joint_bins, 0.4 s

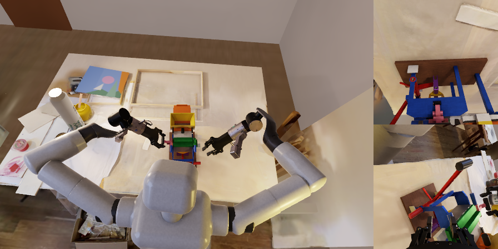R joints 118 59 -121 -94 51 -58 69, 329 -128 190, -31 74 -59, 30 67 68, 31. L joints -133 59 127 -111 105 -31 48, 373 95 184, 7 -64 -76, 100 10 1, 56. Camera -195 -36 1152, 57 1 -82, 6 -100 3

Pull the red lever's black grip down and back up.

56 150 124 91 148 113 55 114 128 128 128 128 128 128 128 204
